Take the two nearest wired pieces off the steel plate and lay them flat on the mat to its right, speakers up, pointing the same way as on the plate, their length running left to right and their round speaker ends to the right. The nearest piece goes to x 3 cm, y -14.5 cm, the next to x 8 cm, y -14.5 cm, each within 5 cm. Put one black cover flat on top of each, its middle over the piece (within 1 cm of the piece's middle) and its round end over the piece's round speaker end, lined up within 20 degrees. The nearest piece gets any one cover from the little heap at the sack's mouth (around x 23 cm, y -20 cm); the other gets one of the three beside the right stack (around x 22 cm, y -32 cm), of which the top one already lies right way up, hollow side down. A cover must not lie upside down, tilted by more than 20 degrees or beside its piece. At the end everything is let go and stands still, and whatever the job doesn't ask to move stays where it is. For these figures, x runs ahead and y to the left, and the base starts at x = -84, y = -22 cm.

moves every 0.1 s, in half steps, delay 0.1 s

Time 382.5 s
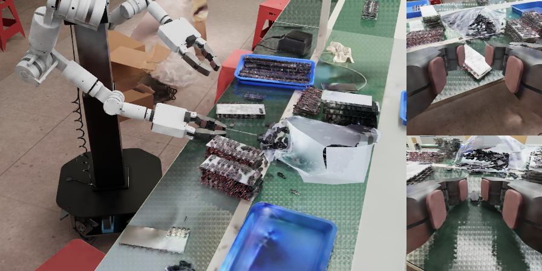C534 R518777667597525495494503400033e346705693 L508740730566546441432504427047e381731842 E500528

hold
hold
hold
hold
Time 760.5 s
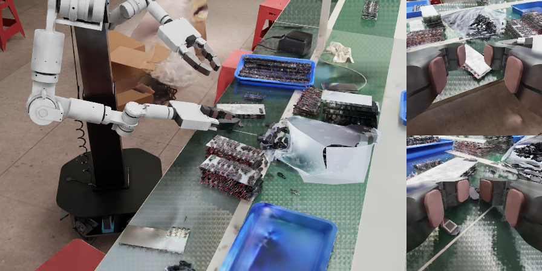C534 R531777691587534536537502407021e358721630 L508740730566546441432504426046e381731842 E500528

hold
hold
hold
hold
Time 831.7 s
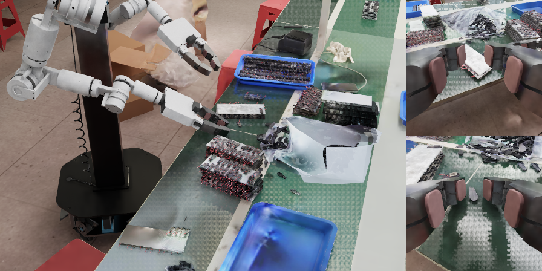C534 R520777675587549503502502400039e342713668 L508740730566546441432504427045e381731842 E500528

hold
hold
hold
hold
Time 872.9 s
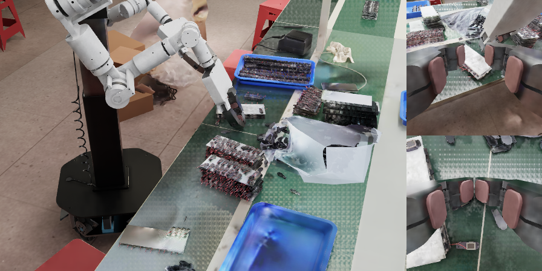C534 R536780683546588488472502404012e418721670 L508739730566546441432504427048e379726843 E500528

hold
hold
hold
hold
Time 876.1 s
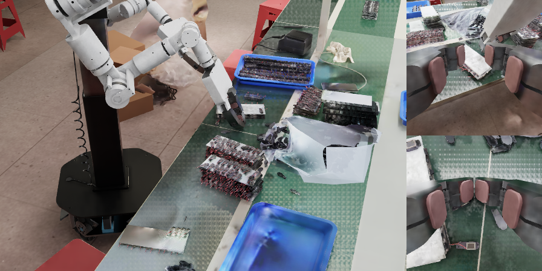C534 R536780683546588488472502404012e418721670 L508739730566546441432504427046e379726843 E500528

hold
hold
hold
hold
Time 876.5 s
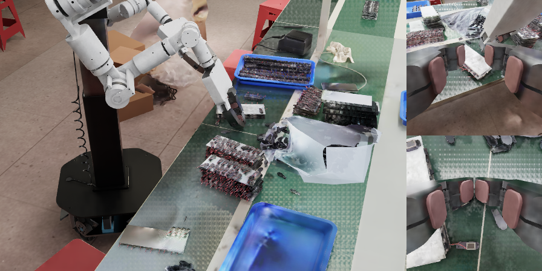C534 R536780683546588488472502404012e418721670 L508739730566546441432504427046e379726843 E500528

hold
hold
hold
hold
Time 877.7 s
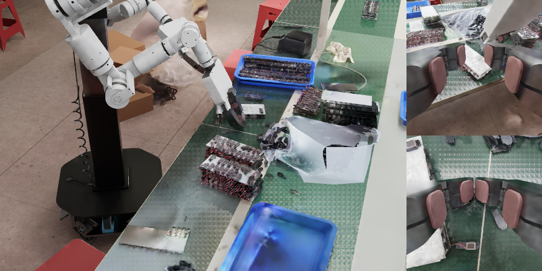C534 R536780683546588488472502404012e418721670 L508739730566546441432504427045e379726843 E500528

hold
hold
hold
hold
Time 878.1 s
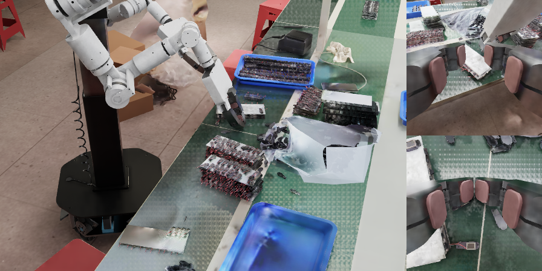C534 R536780683546588488472502404012e418721670 L508739730566546441432504427045e379726843 E500528

hold
hold
hold
hold
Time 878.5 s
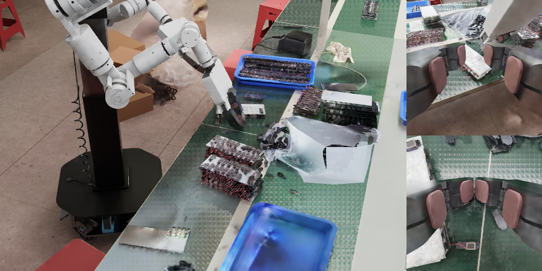C534 R536780683546588488472502404012e418721670 L508739730566546441432504427045e379726843 E500528

hold
hold
hold
hold
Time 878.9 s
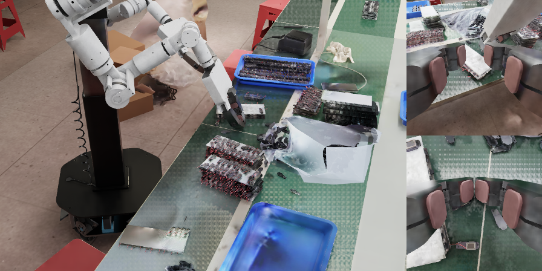C534 R536780683546588488472502404012e418721670 L508739730566546441432504427045e379726843 E500528

hold
hold
hold
hold
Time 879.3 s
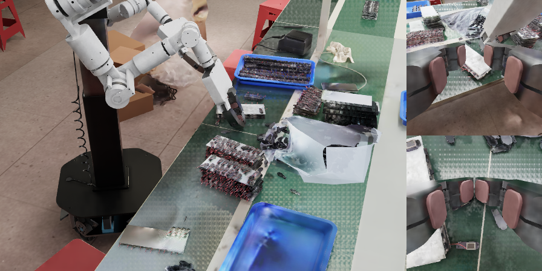C534 R536780683546588488472502404012e418721670 L508739730566546441432504427046e379726843 E500528

hold
hold
hold
hold
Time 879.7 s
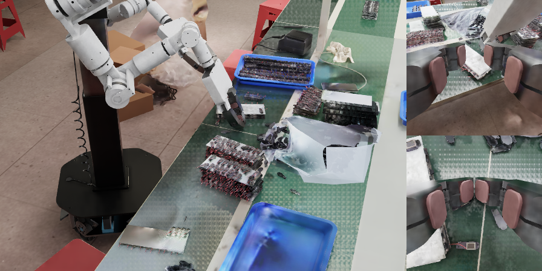C534 R536780683546588488472502404012e418721670 L508739730566546441432504427046e379726843 E500528

hold
hold
hold
hold
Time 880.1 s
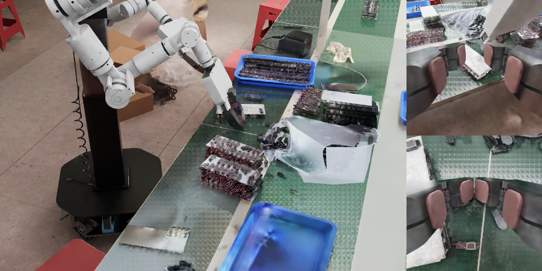C534 R536780683546588488472502404012e418721670 L508739730566546441432504427046e379726843 E500528

hold
hold
hold
hold
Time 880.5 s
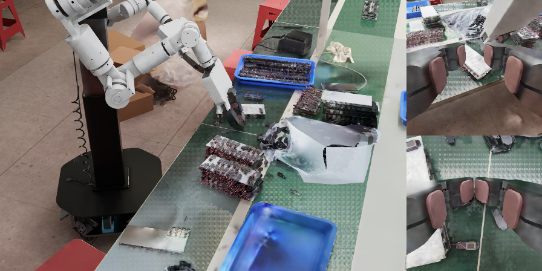C534 R536780683546588488472502404012e418721670 L508739730566546441432504427046e379726843 E500528

hold
hold
hold
hold
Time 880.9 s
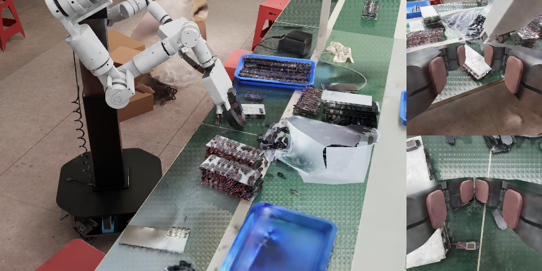C534 R536780683546588488472502404012e418721670 L508739730566546441432504427047e379726843 E500528

hold
hold
hold
hold
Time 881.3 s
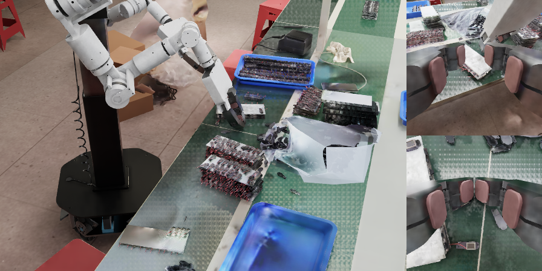C534 R536780683546588488472502404012e418721670 L508739730566546441432504427047e379726843 E500528

hold
hold
hold
hold
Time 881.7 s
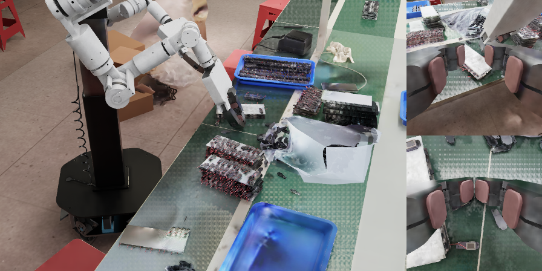C534 R536780683546588488472502404012e418721670 L508739730566546441432504427047e379726843 E500528

hold
hold
hold
hold
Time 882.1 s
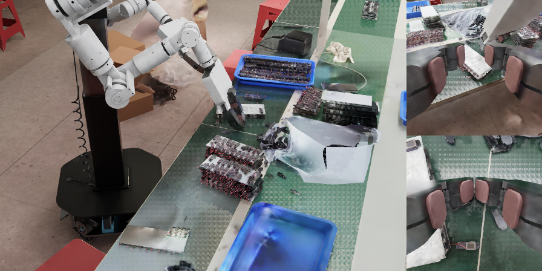C534 R536780683546588488472502404012e418721670 L508739730566546441432504427048e379726843 E500528

hold
hold
hold
hold
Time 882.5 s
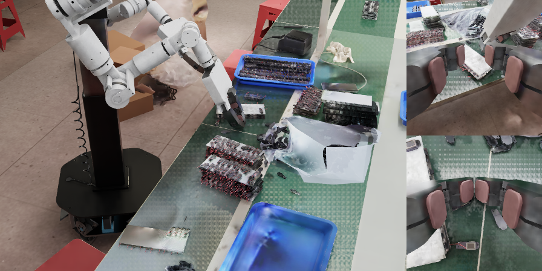C534 R536780683546588488472502404012e418721670 L508739730566546441432504427048e379726843 E500528

hold
hold
hold
hold
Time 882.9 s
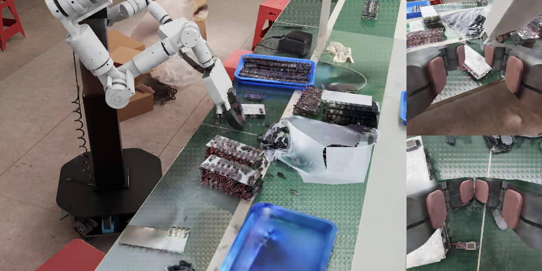C534 R536780683546588488472502404012e418721670 L508739730566546441432504427047e379726843 E500528

hold
hold
hold
hold
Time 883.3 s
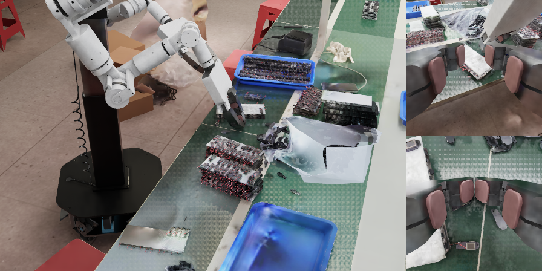C534 R536780683546588488472502404012e418721670 L508739730566546441432504427047e379726843 E500528

hold
hold
hold
hold
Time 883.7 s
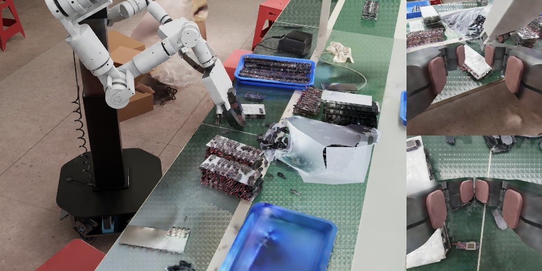C534 R536780683546588488472502404012e418721670 L508739730566546441432504427047e379726843 E500528

hold
hold
hold
hold
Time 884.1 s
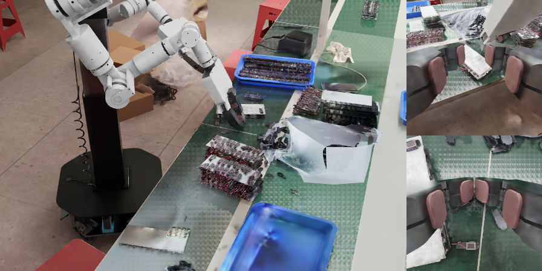C534 R536780683546588488472502404012e418721670 L508739730566546441432504427047e379726843 E500528

hold
hold
hold
hold
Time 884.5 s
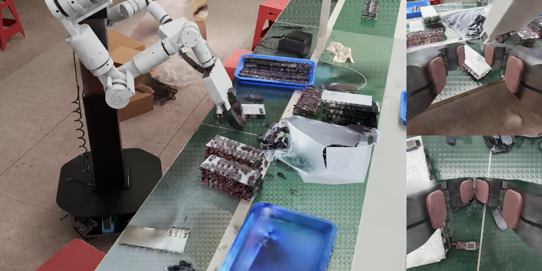C534 R536780683546588488472502404012e418721670 L508739730566546441432504427047e379726843 E500528

hold
hold
hold
hold
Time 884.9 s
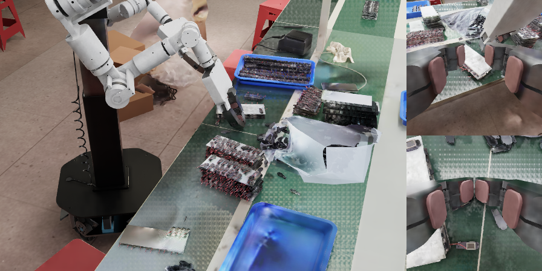C534 R536780683546588488472502404012e418721670 L508739730566546441432504427046e379726843 E500528

hold
hold
hold
hold
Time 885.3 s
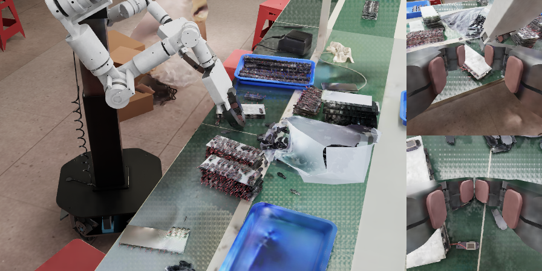C534 R536780683546588488472502404012e418721670 L508739730566546441432504427047e379726843 E500528

hold
hold
hold
hold
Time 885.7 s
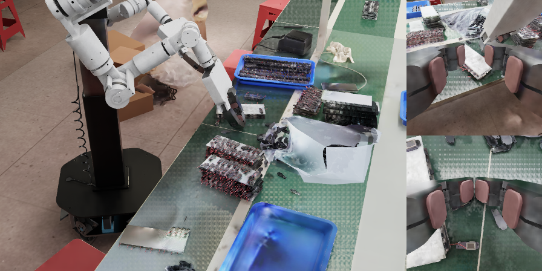C534 R536780683546588488472502404012e418721670 L508739730566546441432504427046e379726843 E500528

hold
hold
hold
hold
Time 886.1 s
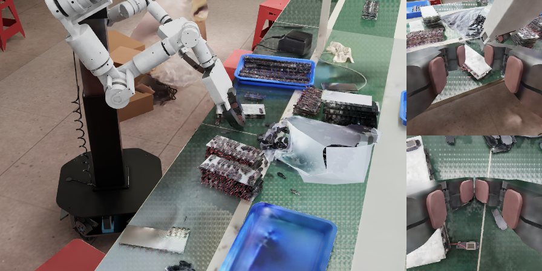C534 R536780683546588488472502404012e418721670 L508739730566546441432504427045e379726843 E500528

hold
hold
hold
hold
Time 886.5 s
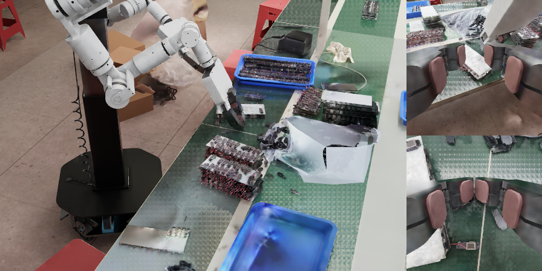C534 R536780683546588488472502404012e418721670 L508739730566546441432504427045e379726843 E500528

hold
hold
hold
hold
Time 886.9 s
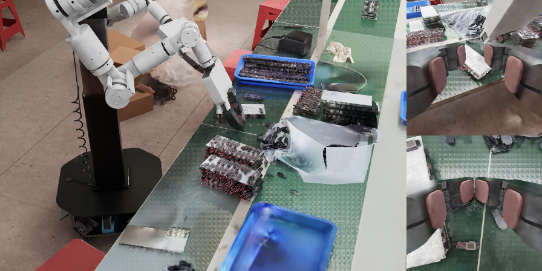C534 R536780683546588488472502404012e418721670 L508739730566546441432504427045e379726843 E500528

hold
hold
hold
hold
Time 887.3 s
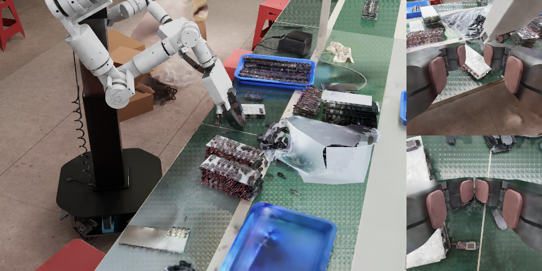C534 R536780683546588488472502404012e418721670 L508739730566546441432504427045e379726843 E500528

hold
hold
hold
hold
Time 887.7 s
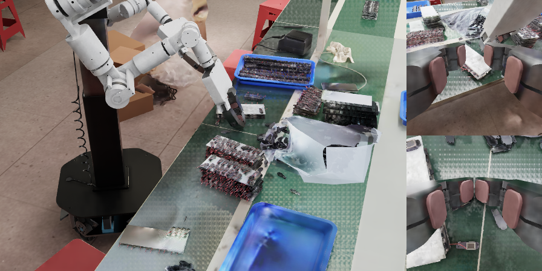C534 R536780683546588488472502404012e418721670 L508739730566546441432504427045e379726843 E500528

hold
hold
hold
hold
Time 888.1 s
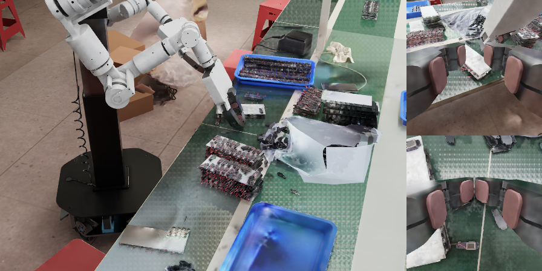C534 R536780683546588488472502404012e418721670 L508739730566546441432504427044e379726843 E500528

hold
hold
hold
hold
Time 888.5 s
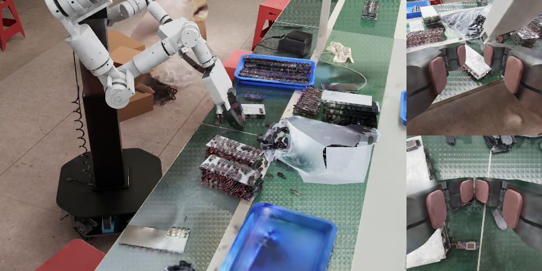C534 R536780683546588488472502404012e418721670 L508739730566546441432504427046e379726843 E500528

hold
hold
hold
hold
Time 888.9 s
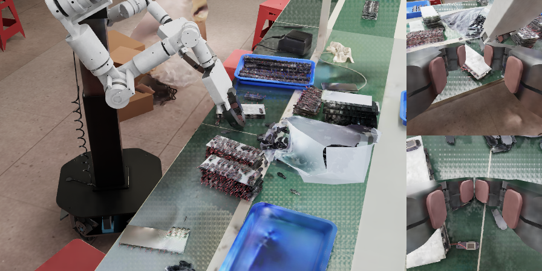C534 R536780683546588488472502404012e418721671 L508739730566546441432504427046e379726843 E500528

hold
R496500498500512500500
R494500497500524500500
R494500503500520500500
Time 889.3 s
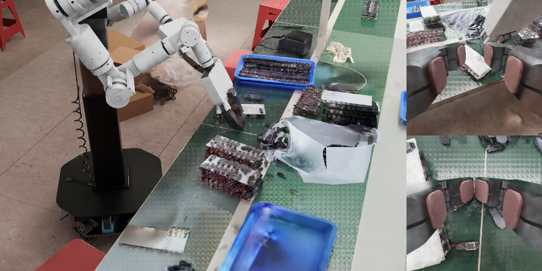C534 R536780682545588485465502406012e418721672 L508739730566546441432504427046e379726843 E500528

R494498503500518500500
R494500501500518500500e517494508
R496500503500516500500e520494503
R496500499500514500500
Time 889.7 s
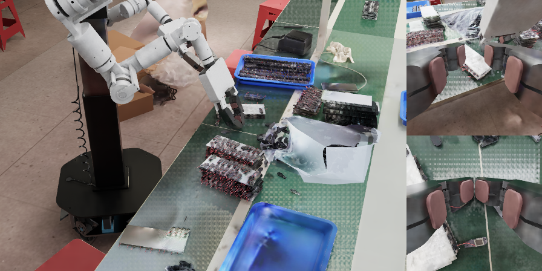C534 R534780682542588479452502412012e419719677 L508739730566546441432504427047e379726843 E500528

R496498499500516500500
R496498499500516500500
R496500501500516500500e522492503
R496500501500516500500e527492497
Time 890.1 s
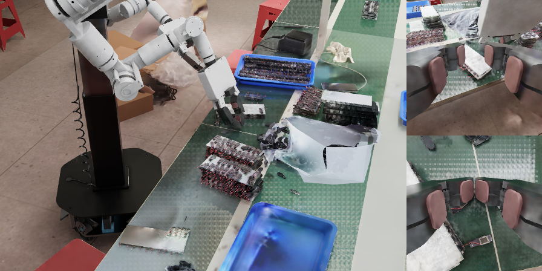C534 R533780682540588474442502419012e422718679 L508739730566546441432504426047e379726843 E500528

R498500500500508502500
R498500500500510500500
R496498499500516500500
R496498501500516500500e524490503
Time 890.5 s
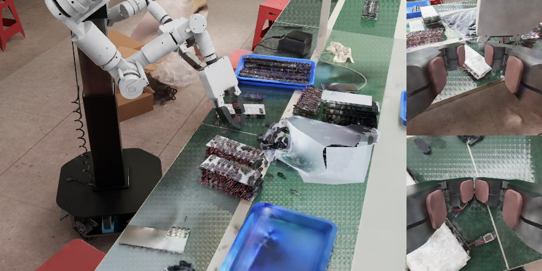C534 R533780682537588471435502424012e425717679 L508739730566546441432504426047e379726843 E500528

R496500501500516500500e527490497
R498500500498508500500
hold
hold
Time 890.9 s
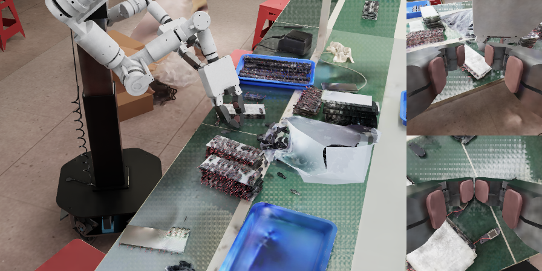C534 R532780682534588467428502431012e429715680 L508739730566546441432504426048e379726843 E500528

hold
hold
hold
hold
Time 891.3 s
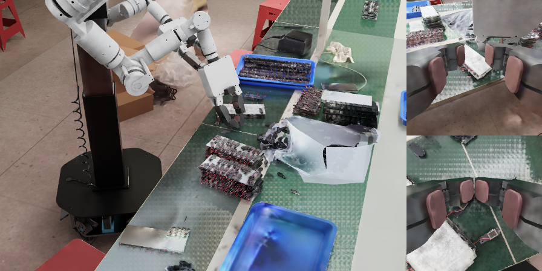C534 R532780682534588467428502431012e429715680 L508739730566546441432504426048e379726843 E500528

hold
hold
hold
hold
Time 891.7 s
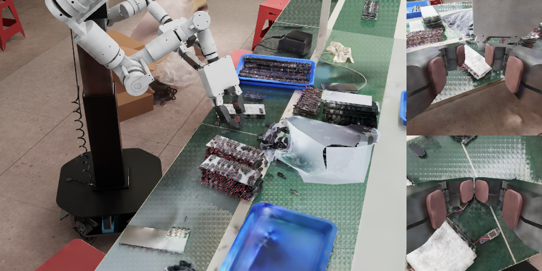C534 R532780682534588467428502431012e429715680 L508739730566546441432504426048e379726843 E500528

hold
hold
hold
hold
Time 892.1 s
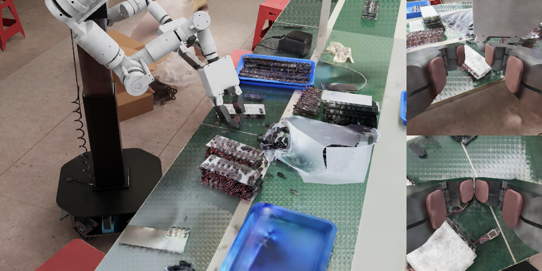C534 R532780682534588467428502431012e429715680 L508739730566546441432504426047e379726843 E500528

hold
hold
hold
hold
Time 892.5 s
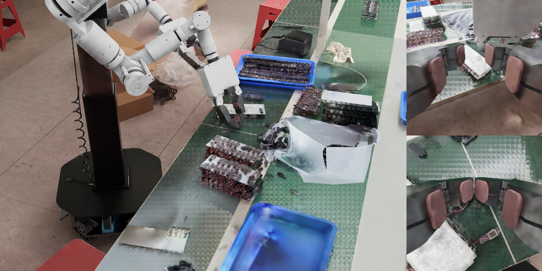C534 R532780682534588467428502431012e429715680 L508739730566546441432504426047e379726843 E500528

hold
hold
hold
hold
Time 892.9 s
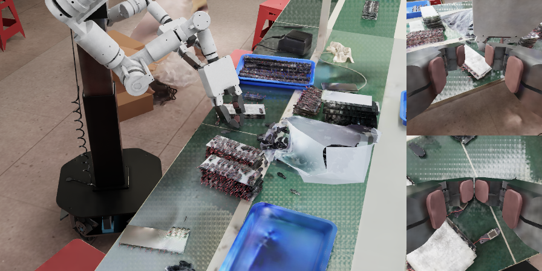C534 R532780682534588467428502431012e429715680 L508739730566546441432504426047e379726843 E500528

hold
hold
hold
hold
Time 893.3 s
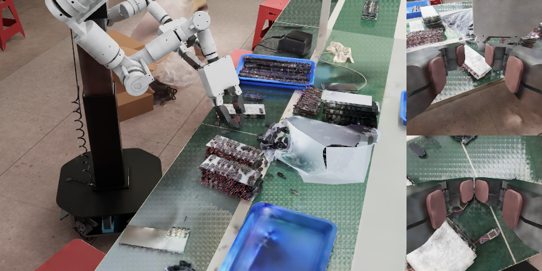C534 R532780682534588467428502431012e429715680 L508739730566546441432504426047e379726843 E500528

hold
hold
hold
hold
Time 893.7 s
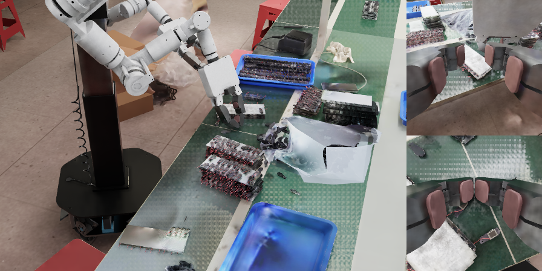C534 R532780682534588467428502431012e429715680 L508739730566546441432504426046e379726843 E500528

hold
hold
hold
hold
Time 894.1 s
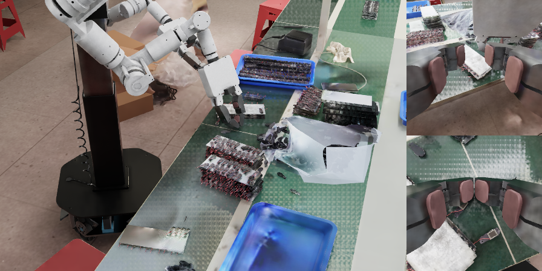C534 R532780682534588467428502431012e429715680 L508739730566546441432504426047e379726843 E500528

hold
hold
hold
hold
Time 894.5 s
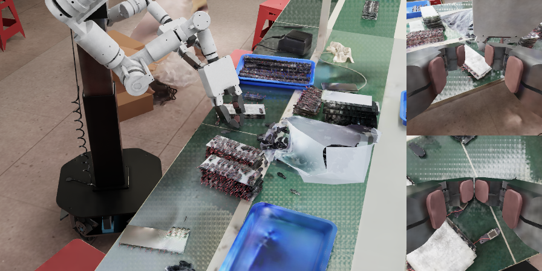C534 R532780682534588467428502431012e429715680 L508739730566546441432504426046e379726843 E500528

hold
hold
hold
hold
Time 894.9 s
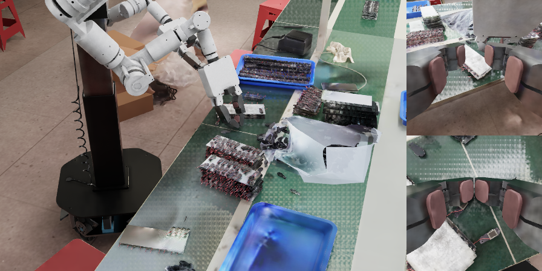C534 R532780682534588467428502431012e429715680 L508739730566546441432504426045e379726843 E500528

hold
hold
hold
hold
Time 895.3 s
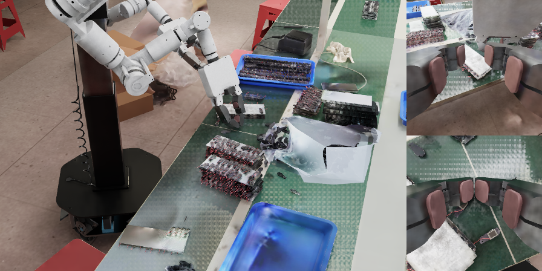C534 R532780682534588467428502431012e429715680 L508739730566546441432504426045e379726843 E500528

hold
hold
hold
hold
